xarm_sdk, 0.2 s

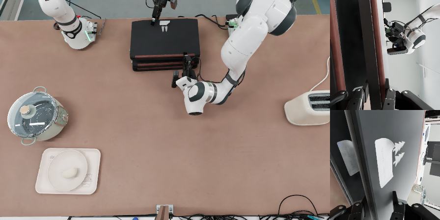R -35 -53 110, 80 -35 -49, 50 -5 86, 42. L 195 130 113, -99 -11 -5, -6 8 99, 30. Camera 854 30 1052, -34 -1 -94, 1 100 -2
right.set_servo_cartesian([-35.4, -53.2, 110.2, 119.5, 7.9, 70.6])
right.set_gripper_position(405)
left.set_servo_cartesian([195.5, 129.8, 113.5, 92.9, -5.1, -83.9])
left.set_gripper_position(290)

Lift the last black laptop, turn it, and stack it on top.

right.set_servo_cartesian([-25.7, -58.0, 105.7, 115.9, 12.3, 68.5])
right.set_gripper_position(60)
left.set_servo_cartesian([193.4, 129.3, 120.5, 93.4, -4.7, -82.0])
left.set_gripper_position(0)
